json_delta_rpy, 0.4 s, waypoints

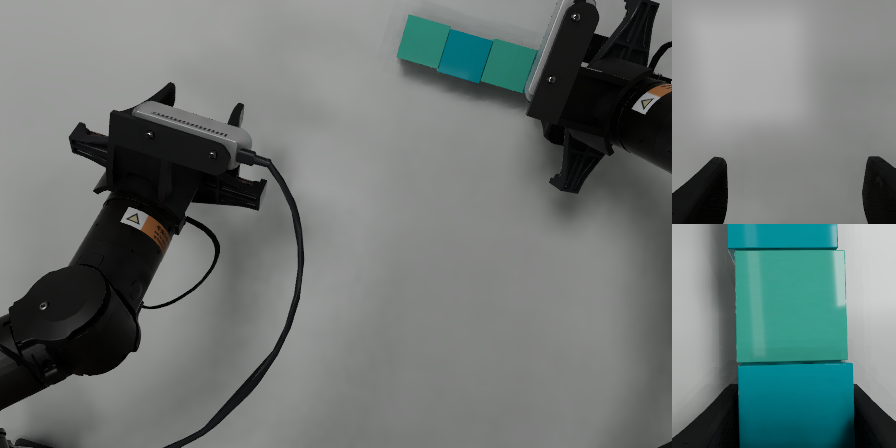R 485 -159 393, 60 42 -68, 78 -8 63, 41. L 368 143 406, 95 -2 -32, -4 -100 -7, 58. Camera 118 -44 930, 32 8 -95, 24 -97 0

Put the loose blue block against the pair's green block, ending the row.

{"right": {"position": {"x": 3.2, "y": 1.2, "z": -5.8}, "rotation": {"roll": -0.1, "pitch": -0.4, "yaw": 0.5}, "grip": 0.00}, "left": {"position": {"x": 0.2, "y": -0.5, "z": -0.9}, "rotation": {"roll": 0.1, "pitch": 0.5, "yaw": 0.0}}}
